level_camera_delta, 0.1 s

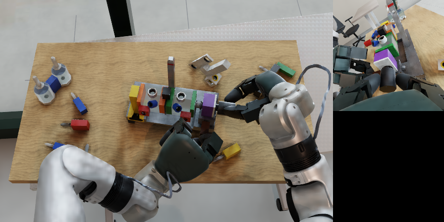R 100 635 340, -91 41 -3, 18 45 87, 22, tips -26 63 123, -24 93 121, -53 37 50. L 46 680 289, 34 67 66, 83 -54 12, 0, tips 14 79 114, 17 86 112, 49 35 46. Camera 803, -3 89 46, 100 3 0

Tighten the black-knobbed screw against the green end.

R498506496458499509492t500500500i500500500m500500500 L501501498500500500500t500500500
